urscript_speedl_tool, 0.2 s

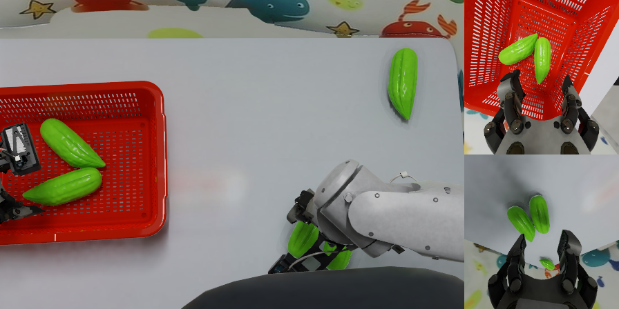R 134 917 106, -8 100 2, -76 -8 65, 66. L -323 905 164, 46 87 19, 39 0 -92, 76. Camera 1026, 0 97 23, 100 0 0

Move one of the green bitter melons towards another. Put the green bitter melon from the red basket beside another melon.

speedl(in_tool([0.023, -0.002, 0.013, 0.10, 0.01, -0.14]), a=5) # right
rq_move(117) # right
speedl(in_tool([-0.001, 0.002, 0.002, 0.00, 0.00, 0.00]), a=5) # left
rq_move(97) # left
